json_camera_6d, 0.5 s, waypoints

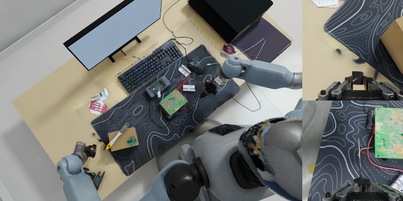R 297 -18 1215, -33 49 81, -69 -71 14, 2. L -331 269 1174, 7 -6 100, 96 28 -6, 20. Camera 1277, 0 -18 -98
{"right": {"position": [0.297, -0.018, 1.215], "rotation": [-0.640, 0.516, -0.569, -0.695, -0.705, 0.142], "gripper": 0.002}, "left": {"position": [-0.331, 0.269, 1.174], "rotation": [0.274, -0.959, -0.074, 0.959, 0.278, -0.056], "gripper": 0.020}}

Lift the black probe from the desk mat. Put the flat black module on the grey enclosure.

{"right": {"position": [0.186, -0.050, 1.153], "rotation": [-0.628, 0.521, -0.578, -0.698, -0.706, 0.122], "gripper": 0.000}, "left": {"position": [-0.255, 0.140, 1.171], "rotation": [0.449, -0.883, -0.133, 0.882, 0.462, -0.095], "gripper": 0.000}}
